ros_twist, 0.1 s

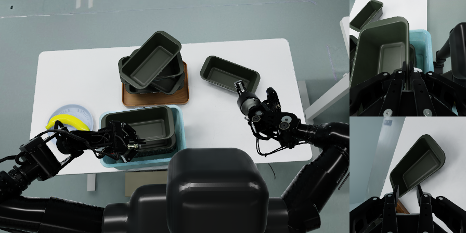R 479 -227 164, 74 4 -67, -61 -36 -70, 37. L 261 151 255, 17 -63 -76, -99 -8 -15, 9. Camera 6 41 1227, 33 -1 -94, -5 -100 -1

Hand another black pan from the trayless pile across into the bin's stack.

right_twist: {linear: {x: 0.038, y: 0.016, z: -0.044}, angular: {x: 0.32, y: 0.18, z: -0.57}}
right_gripper: {position: 0.038}
left_twist: {linear: {x: 0.000, y: 0.000, z: 0.000}, angular: {x: 0.00, y: 0.00, z: 0.00}}
left_gripper: {position: 0.000}
